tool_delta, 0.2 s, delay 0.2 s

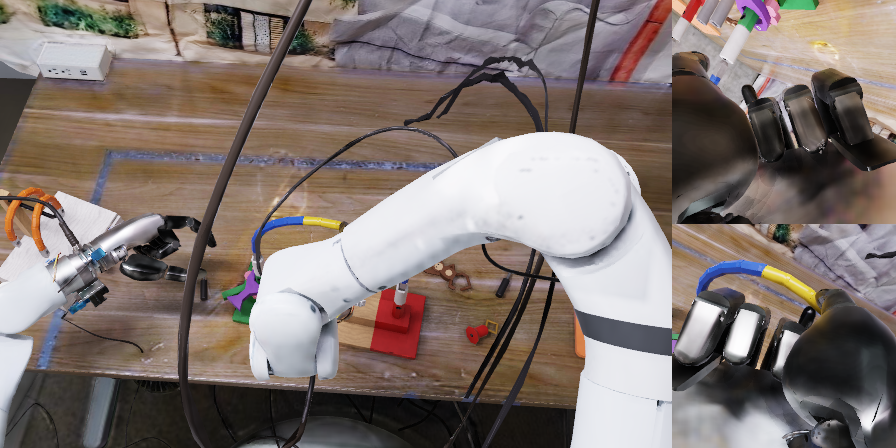R 15 801 471, 22 3 98, 20 -98 -1, 9, tips 3 -151 239, 2 -169 239, 9 -146 145, 33 -145 138, 48 -147 128. L -210 930 494, 85 49 -17, 20 -1 98, 42, tips -40 144 233, -39 195 233, -13 155 133, 7 158 128, 24 168 121. Camera 1105, 0 86 52, 100 0 0

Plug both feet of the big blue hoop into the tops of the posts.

R499490500500500500491t500500500i500500500 L500500500500500500503t500501500i500500500m500500500l500500500
